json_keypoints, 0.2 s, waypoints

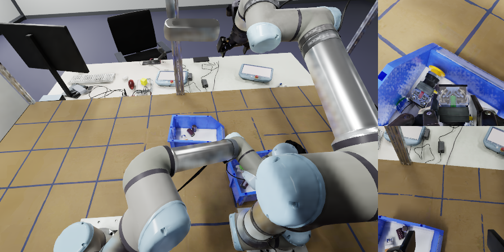R 579 -243 547, 50 0 -87, 9 -99 5, 87. L 258 -464 135, 29 -39 -88, -79 -61 1, 39. Camera -125 -33 915, 66 -1 -75, -5 -100 -3
{"right": {"points": [519.1, -243.3, 650.4, 574.3, -189.5, 543.9, 584.1, -296.4, 549.3]}, "left": {"points": [223.4, -417.3, 240.5, 234.5, -481.9, 135.7, 281.5, -445.7, 135.1]}}

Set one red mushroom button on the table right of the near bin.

{"right": {"points": [519.0, -243.3, 650.4, 574.1, -189.4, 543.8, 584.0, -296.4, 549.2]}, "left": {"points": [224.4, -445.4, 237.5, 246.9, -501.5, 133.4, 263.6, -490.6, 133.0]}}
